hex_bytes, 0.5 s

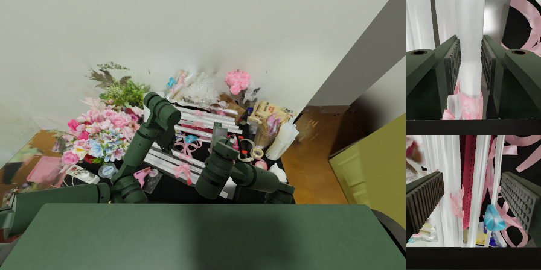R 55 492 385, 1 72 69, -15 68 -72, 58. L -167 596 360, -2 100 6, 36 -5 93, 18. Base. Head 0 51. Camera 676, 0 78 62, 100 0 0

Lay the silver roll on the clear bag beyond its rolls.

8008008008008008004CE7E98098D67FD7FE809FFF800800800800800
